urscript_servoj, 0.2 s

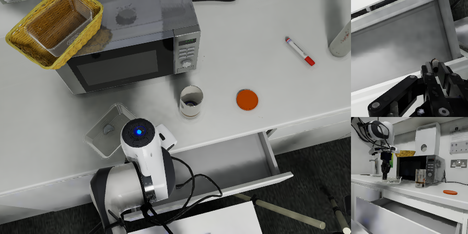R joints 3 -37 2 -158 4 119 21, 324 34 66, -4 3 -100, 33 95 2, 15. Camera 140 -8 1050, 31 -7 -95, -22 -97 0
servoj([0.0458, -0.6438, 0.0402, -2.7630, 0.0750, 2.0787, 0.3670])
rq_move(212)

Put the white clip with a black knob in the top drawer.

servoj([0.0510, -0.7002, 0.0388, -2.8818, 0.0424, 2.1808, 0.3098])
rq_move(255)
